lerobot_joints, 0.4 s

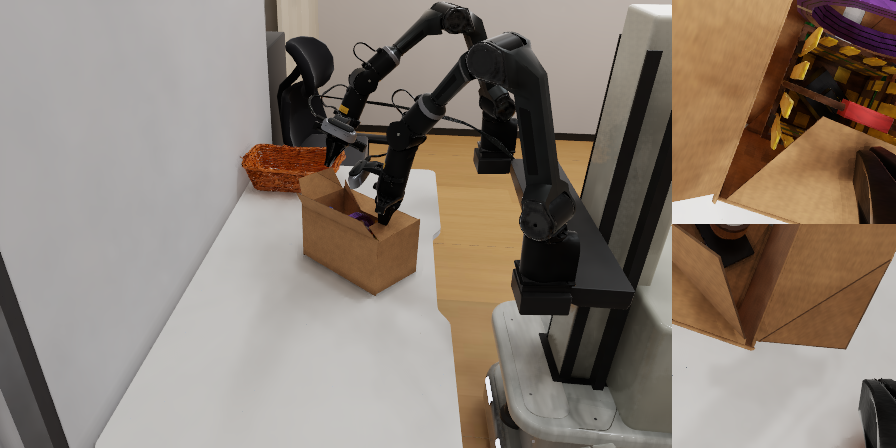R joints 21 116 -75 4 28 -61, 434 -130 196, 36 18 -91, 91 -27 31, 0. L joints -37 107 -54 5 26 -28, 286 90 157, 17 -12 -98, -28 -96 7, 0. Camera 276 1183 758, 9 -87 -49, -99 -11 0
{"right_j1.pos": 21.4, "right_j2.pos": 115.5, "right_j3.pos": -74.9, "right_j4.pos": 4.2, "right_j5.pos": 27.6, "right_j6.pos": -61.0, "right_grip.pos": 0, "left_j1.pos": -36.8, "left_j2.pos": 107.4, "left_j3.pos": -54.1, "left_j4.pos": 4.6, "left_j5.pos": 25.9, "left_j6.pos": -27.8, "left_grip.pos": 0}

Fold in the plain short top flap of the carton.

{"right_j1.pos": 21.4, "right_j2.pos": 116.5, "right_j3.pos": -75.3, "right_j4.pos": 4.2, "right_j5.pos": 26.4, "right_j6.pos": -61.6, "right_grip.pos": 0, "left_j1.pos": -33.2, "left_j2.pos": 102.7, "left_j3.pos": -59.9, "left_j4.pos": 2.5, "left_j5.pos": 36.5, "left_j6.pos": -19.5, "left_grip.pos": 0}
